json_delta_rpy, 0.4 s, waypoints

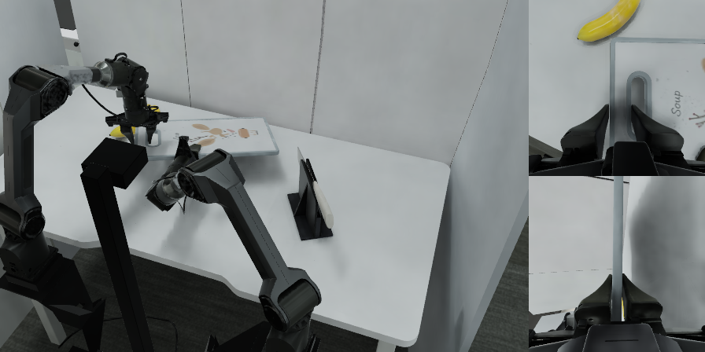R 399 89 99, 97 11 -20, -19 -7 -98, 12. L 389 243 102, 10 9 -99, 50 -87 -3, 36. Camera -589 -472 1029, 69 26 -67, 35 -94 0

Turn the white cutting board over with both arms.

{"right": {"position": {"x": 4.5, "y": -50.1, "z": 64.0}, "rotation": {"roll": -20.1, "pitch": -7.9, "yaw": 16.6}, "grip": 0.00}, "left": {"position": {"x": -30.5, "y": -66.7, "z": 11.3}, "rotation": {"roll": -18.6, "pitch": -8.2, "yaw": 15.9}, "grip": 0.00}}
